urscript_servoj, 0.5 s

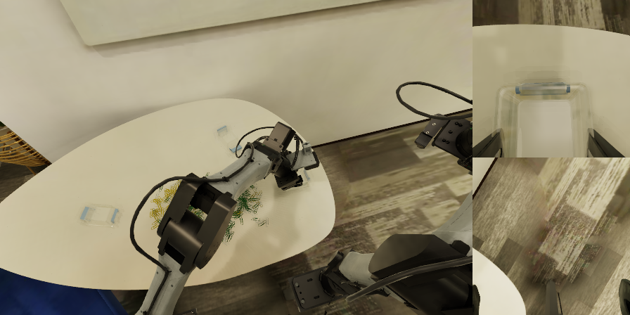R joints -57 78 98 -84 0 0, 151 -466 294, 23 -37 -90, -84 -54 0, 98. L joints -50 134 105 -29 26 36, 303 -251 40, -4 -64 -77, -100 6 0, 57. Camera 12 27 701, 52 -14 -84, -27 -96 0
servoj([-1.0003, 1.3608, 1.7116, -1.4698, 0.0006, 0.0000]) # right
rq_move(0) # right
servoj([-0.8741, 2.3424, 1.8274, -0.5104, 0.4529, 0.6303]) # left
rq_move(106) # left

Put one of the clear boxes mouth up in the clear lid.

servoj([-0.8721, 2.3341, 1.8204, -0.5114, 0.4539, 0.6320]) # left
rq_move(38) # left
